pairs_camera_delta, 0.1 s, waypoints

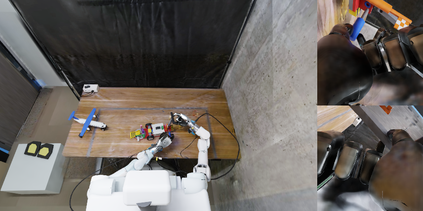R 105 118 1341, -99 17 -2, 15 83 -54, 12, tips -24 -150 235, -24 -170 236, -7 -144 142, 13 -146 138, 32 -150 128. L 94 253 1380, 29 -28 92, 58 -71 -40, 12, tips -28 158 228, -32 181 230, -12 152 144, 5 158 133, 24 162 123. Camera 1373, 2 -55 -83

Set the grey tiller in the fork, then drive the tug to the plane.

R: position x=+0 y=+0 z=+0 rotation rx=-0.4 ry=+0.6 rz=-0.4 grip=-12 index index_x=+0 index_y=+0 index_z=+0 ring ring_x=+0 ring_y=+0 ring_z=+0 little little_x=+0 little_y=+0 little_z=+0 | L: position x=+1 y=-1 z=+5 rotation rx=-0.5 ry=+0.2 rz=-0.5 grip=-12 thumb thumb_x=+0 thumb_y=-1 thumb_z=+0 index index_x=+0 index_y=+0 index_z=+0 middle middle_x=+0 middle_y=+0 middle_z=+0
